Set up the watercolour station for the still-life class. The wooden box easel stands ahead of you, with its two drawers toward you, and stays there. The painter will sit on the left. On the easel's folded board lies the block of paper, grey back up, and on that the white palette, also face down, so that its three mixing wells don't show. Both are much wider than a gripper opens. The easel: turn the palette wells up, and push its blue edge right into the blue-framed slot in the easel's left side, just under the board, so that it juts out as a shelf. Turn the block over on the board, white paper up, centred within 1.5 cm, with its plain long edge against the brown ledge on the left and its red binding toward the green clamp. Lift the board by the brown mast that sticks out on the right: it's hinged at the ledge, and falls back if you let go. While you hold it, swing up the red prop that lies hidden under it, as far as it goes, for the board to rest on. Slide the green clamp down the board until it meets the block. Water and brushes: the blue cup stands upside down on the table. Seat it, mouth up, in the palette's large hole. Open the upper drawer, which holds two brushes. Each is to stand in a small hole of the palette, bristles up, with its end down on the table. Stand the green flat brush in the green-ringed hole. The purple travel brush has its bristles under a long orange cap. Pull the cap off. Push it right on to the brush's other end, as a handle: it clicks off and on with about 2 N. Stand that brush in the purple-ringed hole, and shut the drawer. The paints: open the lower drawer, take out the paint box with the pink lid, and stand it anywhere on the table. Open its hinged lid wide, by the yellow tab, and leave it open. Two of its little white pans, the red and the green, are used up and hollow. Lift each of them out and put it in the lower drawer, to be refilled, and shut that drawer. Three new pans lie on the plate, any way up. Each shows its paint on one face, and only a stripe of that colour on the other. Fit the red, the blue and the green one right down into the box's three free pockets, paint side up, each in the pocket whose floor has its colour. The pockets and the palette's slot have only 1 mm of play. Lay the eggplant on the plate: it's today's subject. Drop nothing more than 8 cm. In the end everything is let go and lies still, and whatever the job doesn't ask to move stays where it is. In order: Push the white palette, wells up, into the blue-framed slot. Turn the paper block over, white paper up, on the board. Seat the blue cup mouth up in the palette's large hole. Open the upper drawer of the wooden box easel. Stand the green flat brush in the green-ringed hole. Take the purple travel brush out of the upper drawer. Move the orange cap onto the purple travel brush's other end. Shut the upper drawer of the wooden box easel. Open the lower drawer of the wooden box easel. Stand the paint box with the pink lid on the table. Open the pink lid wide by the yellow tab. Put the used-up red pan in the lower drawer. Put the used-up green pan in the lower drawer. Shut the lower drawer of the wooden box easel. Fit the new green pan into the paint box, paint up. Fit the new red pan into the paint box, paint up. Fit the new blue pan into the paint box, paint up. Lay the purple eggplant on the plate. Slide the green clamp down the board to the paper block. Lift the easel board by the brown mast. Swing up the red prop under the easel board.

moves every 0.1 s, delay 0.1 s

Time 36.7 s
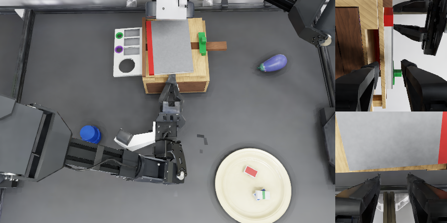C572 R495643356494600500400494501029 L496644313499500600499400500025

R500501493500500497500
R501500486500500495500
R500502481500499493500
R501503482500499494500
R501502485499499495500
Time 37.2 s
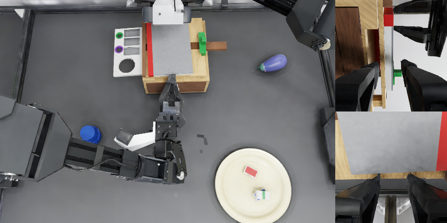C572 R495643351500600500400500501029 L496644313499500600499400500025

R501503491499500496500
R503503492499500496500
R502504492500500496500
R502505492500500496500
R501505489500499496500
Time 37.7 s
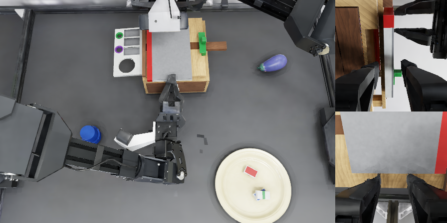C572 R495642348504600500400504502029 L496644313499500600499400500025

R502505489499499496500
R502506492499500497500
R503505496
R502505497
R502505497
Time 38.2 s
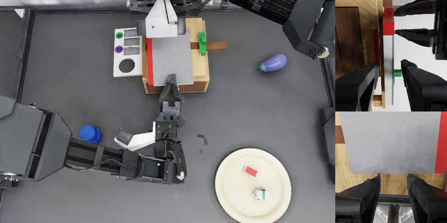C572 R495642346506600500400506502029 L496644313499500600499400500025

R502505497
R502505497
R502504499
R501504499
R501503499
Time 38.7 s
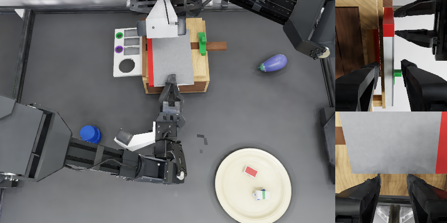C572 R495642345506600500400506502029 L496644313499500600499400500025

R501503499
R501503499
R500503499
R500503499
R500503499
R500503499
R500503499
R500503499
R500503499
R500503499
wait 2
R504488502 L499500500500500500476
R509473505 L500500500500500500476
R510464508 L500500500500500500489
R521465511 L499500501500500500491
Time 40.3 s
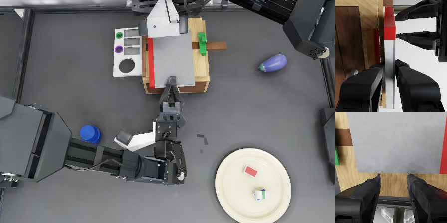C572 R498639344510599498401510500029 L496644313499500600499400500010

R532470512502501503500 L499500500500500500491
R534471514503502504500 L499500501500500500491
R538473515503503504500
R537476514503502504500
R535478513503502504500
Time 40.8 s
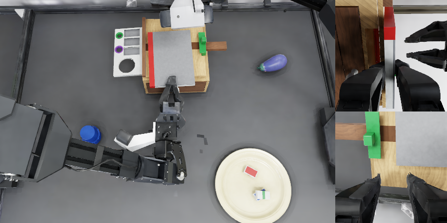C572 R509634344511599497401511499029 L496644313499500600499400500010

R525481512503502504500
R521484511503502503500
R519485511503501503500
R518485512503501504500
R516485513503502504500
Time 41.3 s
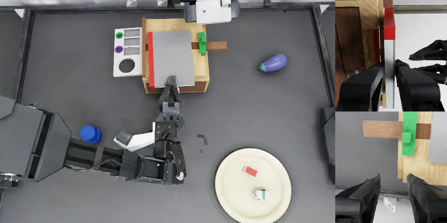C572 R519632345510599497401510499029 L496644313500499600500400499010

R514486513503502503500
R513487512503502503500
R513487512503502503500
R512487512503502503500
R511487511503502503500
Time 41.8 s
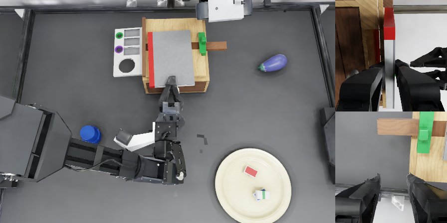C572 R523631345510599498401510499029 L496644313500499600499400499010

R508488511503502503500
R506488510503502503500
R504488510503502503500
R504488510503501503500
R504489510502501503500
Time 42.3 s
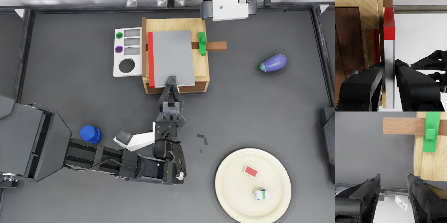C572 R524631345510599498401510500029 L496644313500500600499400500010

R504489510502502503500
R503491509502502502500
R501494505
R499495502
R498496502
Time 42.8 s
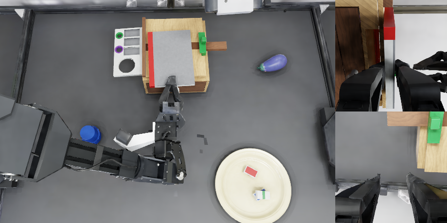C572 R526629348508600499400508501029 L496644313500500600499400500010

R499498502
hold
hold
hold
R503500496496502504500 L502485500500500498491
R506500493492505508500 L504470499
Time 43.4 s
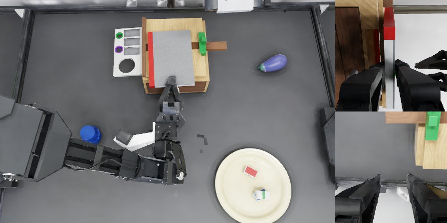C572 R525628348506600499400506502029 L496643313499500600499400500010

R509500493490506509500 L506464498500500497491
R508503493488507510500 L504460495501500499491
R506505491487508511500 L503458492501501502491
R505505492489507508500 L503464491
R505505492489508509500 L504478492501501523491
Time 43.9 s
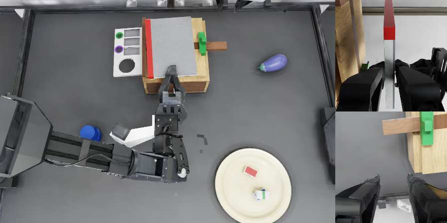C572 R528627346491599485401493511029 L496630313498500600499400500010

R505506491486509511500 L504490493501501545491
R506506490485511513500 L505494493501501557491
R507507491484513512500 L505494494500501559491
R505506490484514512500 L505495494500501559491
R505507490484514512500 L505495494500501559491
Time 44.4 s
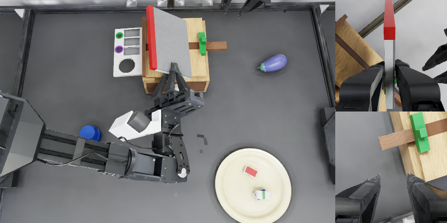C572 R530628343469590469407478531029 L496627313497500600575434502010

R504506490484515512500 L505495494500501559491
R505506490484515512500 L505495494500501559491
R505505491484516511500 L505495494500501559491
R505505491484516511500 L505495494500501559491
R504505491484517511500 L505496494500501558491
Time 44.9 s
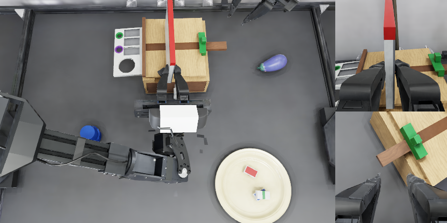C572 R532629341446575461421471555029 L496626313497500600596527503010

R504506491484517510500 L505495494500501558491
R504505492485517510500 L505496494500501558491
R505506492485518509500 L505496495500501558491
R505506492485518509500 L505496495500501558491
R505506492484519508500 L505497495500501558491
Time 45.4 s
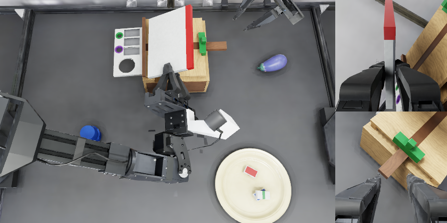C572 R534630339428559464440473575029 L496626313497500600540592501010

R505505492485518507500 L505511496501501536491
R504506493487515506500 L505523497501500513491
R503506494489513505500 L505529498
R502506495492508503500 L504521497
R503506495492509503500 L502517499501500499491
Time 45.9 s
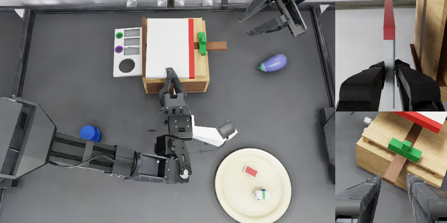C572 R536630337415545474462481590029 L496633312497500600498600500010

R504506495492509503500 L501516500501499498491
R504507495492510503500 L501516501
R504507495492508502500 L501513501
R503507495493507501500 L501511501501499498491
R504507495491511502500 L502508499
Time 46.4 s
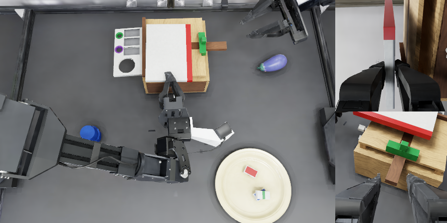C572 R537630336410540480473485595029 L495638313495500600498600500010

R505508494489515504500 L503504499
R505508494490513504500 L503502498
R505509497489514504500 L503501498
R505510499487517504500 L503501498
R504510499490513502500 L503501498
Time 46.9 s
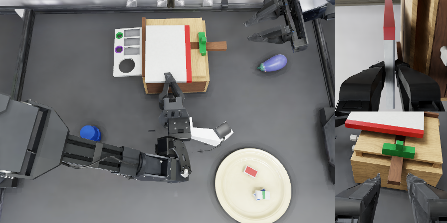C572 R538631335405532495493495600029 L495639313494500600499600500010

R503509497493507501500 L503501498
R502508497496502500500 L502500498
R502508496496501499500 L502500498
R502508496496501499500
R501508496496501499500
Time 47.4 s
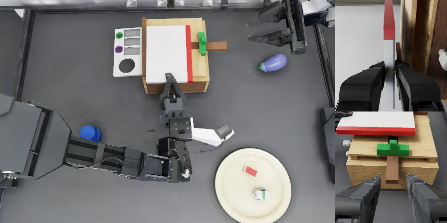C572 R539631336405531499499498600029 L496639313494499600500600501010

R501507497497500499500
R501506498
R500504498
R500503499
R500502500
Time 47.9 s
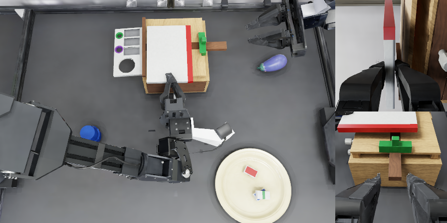C572 R539633335405531499499500600029 L496639313494499600500600501010

hold
hold
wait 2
L500504500
L499507500499500501491
L499509500
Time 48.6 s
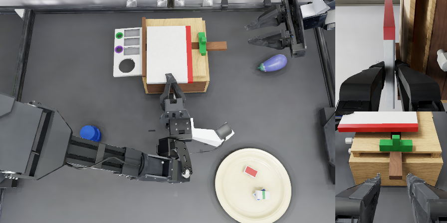C572 R539633335405531499499500600029 L496640313494499600500600501010

L499509500
L500510500499499501491
L500507500
L498503500499499500491
L496500500
